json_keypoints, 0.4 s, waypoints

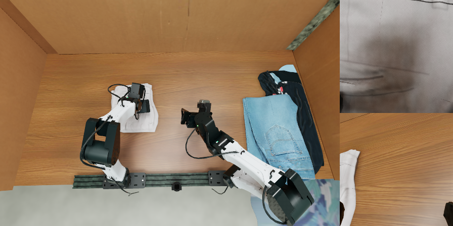R 302 -78 144, 80 27 -54, 8 -93 -35, 88. L 373 207 30, 33 14 -93, 13 -99 -10, 88. Camera 11 27 912, 35 0 -94, -2 -100 -1
{"right": {"points": [206.2, -109.7, 208.6, 298.1, -27.2, 163.0, 306.2, -127.9, 125.0]}, "left": {"points": [332.8, 190.6, 142.4, 379.7, 154.0, 25.1, 365.9, 260.3, 35.8]}}

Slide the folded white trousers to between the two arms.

{"right": {"points": [233.0, -69.6, 214.1, 313.8, 20.8, 163.0, 322.3, -76.9, 117.8]}, "left": {"points": [302.4, 171.5, 155.6, 336.6, 125.8, 37.0, 326.0, 233.2, 41.8]}}
